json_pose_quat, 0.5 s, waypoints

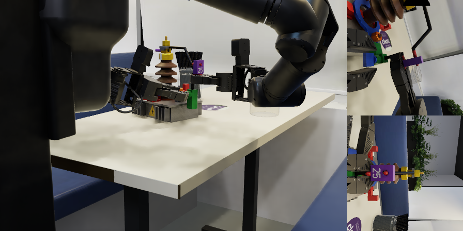R 449 -59 143, 27 96 -4, 96 -27 0, 8. L 401 -36 99, 95 -21 -24, -27 -93 -24, 39. Camera -680 -699 297, 83 53 -21, 54 -84 0
{"right": {"position": [0.449, -0.059, 0.143], "rotation": [0.421, -0.573, -0.435, -0.552], "gripper": 0.008}, "left": {"position": [0.401, -0.036, 0.099], "rotation": [0.011, -0.766, 0.182, -0.617], "gripper": 0.039}}

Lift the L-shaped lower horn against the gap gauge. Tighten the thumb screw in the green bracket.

{"right": {"position": [0.449, -0.060, 0.143], "rotation": [0.421, -0.572, -0.438, -0.551], "gripper": 0.048}, "left": {"position": [0.355, -0.026, 0.116], "rotation": [0.011, -0.766, 0.184, -0.616], "gripper": 0.045}}
